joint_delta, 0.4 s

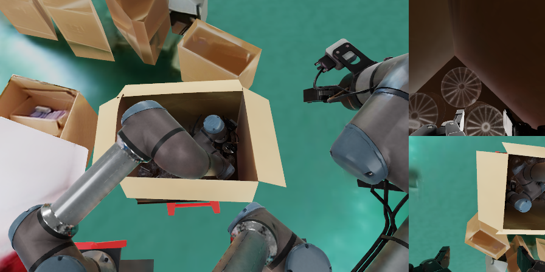R joints 46 -128 111 -94 -71 -41, 367 -350 775, 47 0 -89, -1 100 0, 87. L joints 40 -15 83 -172 -98 -182, 538 -192 50, 5 -28 -96, -75 -64 15, 55. Camera 38 -48 1312, 41 -2 -91, -5 -100 0

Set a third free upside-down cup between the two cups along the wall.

L501491507502500501515
